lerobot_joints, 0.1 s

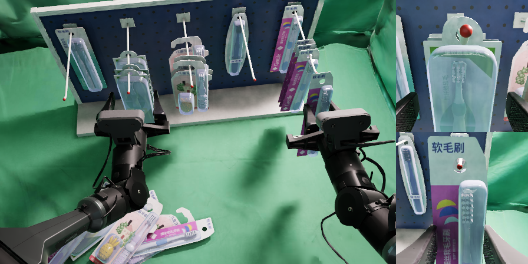R joints 17 77 -42 32 -21 -31, 402 -214 257, 96 11 -24, 11 -99 1, 40. L joints -36 100 -51 -47 -55 36, 451 149 232, 100 2 0, 2 -100 0, 82. Camera -8 4 908, 49 2 -87, 0 -100 -2
{"right_j1.pos": 17.5, "right_j2.pos": 77.2, "right_j3.pos": -41.8, "right_j4.pos": 31.5, "right_j5.pos": -20.5, "right_j6.pos": -30.6, "right_grip.pos": 40, "left_j1.pos": -36.3, "left_j2.pos": 100.2, "left_j3.pos": -51.3, "left_j4.pos": -47.1, "left_j5.pos": -55.2, "left_j6.pos": 35.5, "left_grip.pos": 82}

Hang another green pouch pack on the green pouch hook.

{"right_j1.pos": 17.5, "right_j2.pos": 77.2, "right_j3.pos": -41.8, "right_j4.pos": 31.5, "right_j5.pos": -20.5, "right_j6.pos": -30.6, "right_grip.pos": 29, "left_j1.pos": -36.3, "left_j2.pos": 100.2, "left_j3.pos": -51.3, "left_j4.pos": -47.1, "left_j5.pos": -55.2, "left_j6.pos": 35.5, "left_grip.pos": 83}
